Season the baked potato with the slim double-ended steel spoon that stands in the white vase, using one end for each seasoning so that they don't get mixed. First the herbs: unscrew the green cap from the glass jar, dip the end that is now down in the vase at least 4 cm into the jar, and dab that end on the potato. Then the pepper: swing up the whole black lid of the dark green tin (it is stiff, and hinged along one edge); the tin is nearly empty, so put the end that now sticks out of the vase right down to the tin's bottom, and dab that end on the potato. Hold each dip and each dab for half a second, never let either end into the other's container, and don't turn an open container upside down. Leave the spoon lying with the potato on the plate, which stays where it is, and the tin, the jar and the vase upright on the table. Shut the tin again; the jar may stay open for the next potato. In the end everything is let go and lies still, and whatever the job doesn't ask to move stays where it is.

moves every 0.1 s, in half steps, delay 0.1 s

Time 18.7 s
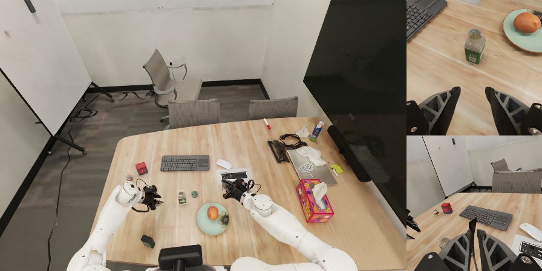C546 R513741400439529574579520558007e598705292 L431783396551582526547500412035e376740304

R373500534498504504494
R375502534498506504494e443590602
R373502534498506504494e425596597
R377506534498508506494
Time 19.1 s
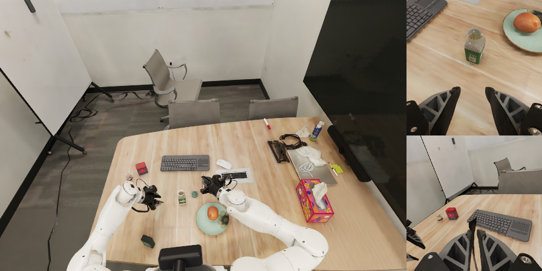C546 R487742407440529575580522555007e589719314 L431783396551582526547500412035e376740304

R375506534498508506494
R384510532498508504494
R392512529498506502494
R439518518
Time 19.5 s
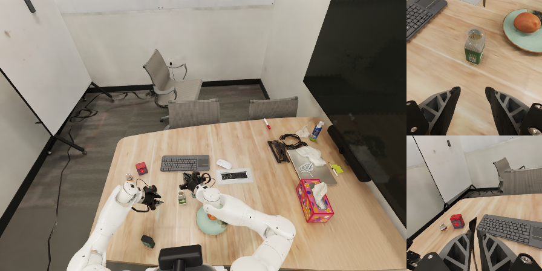C546 R462743414444527578583526550007e571733330 L431783396551582526547500412035e376740304

R481522507e476522502
R504518504e494518494
R500510500
hold
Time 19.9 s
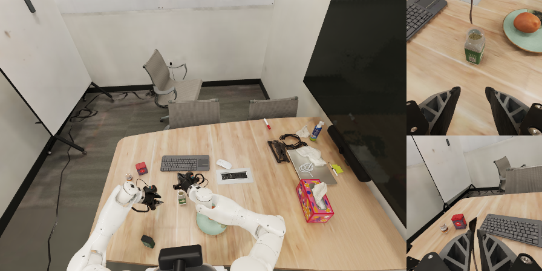C546 R457746415444528578583526550007e564736333 L431783396551582526547500412035e376740304

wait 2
R504512498496502498494
R504520494494502498494
R502546494494500498494
R502570496
